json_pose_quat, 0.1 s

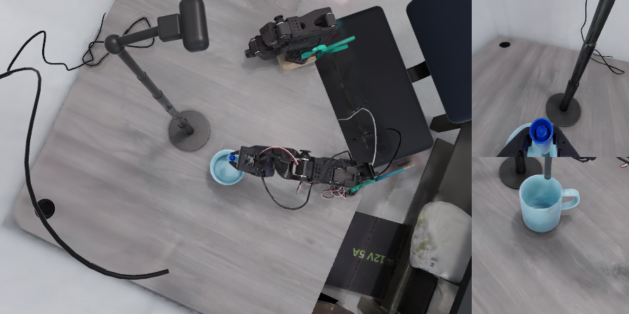R 273 -138 263, 79 -43 -42, -45 -89 6, 13. Camera 286 -101 1051, -3 -6 -100, -94 34 0
{"arm": {"position": [0.273, -0.138, 0.263], "rotation": [0.152, 0.824, -0.180, 0.515], "gripper": 0.013}}

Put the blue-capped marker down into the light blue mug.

{"arm": {"position": [0.283, -0.124, 0.243], "rotation": [0.146, 0.840, -0.150, 0.500], "gripper": 0.000}}
